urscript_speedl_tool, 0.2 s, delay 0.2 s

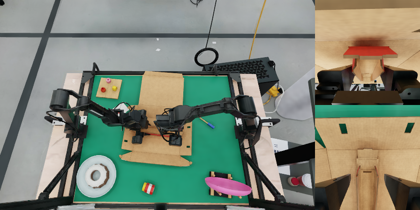R 87 953 268, -3 100 0, -11 0 -99, 57. L -55 997 286, 71 70 -7, 11 -1 99, 45. Camera 1012, -1 91 40, 100 1 0

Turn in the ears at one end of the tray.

speedl(in_tool([0.033, -0.013, 0.019, -0.01, 0.07, 0.01]), a=5) # right
rq_move(70) # right
speedl(in_tool([0.000, 0.000, 0.000, 0.00, 0.00, 0.00]), a=5) # left
rq_move(127) # left
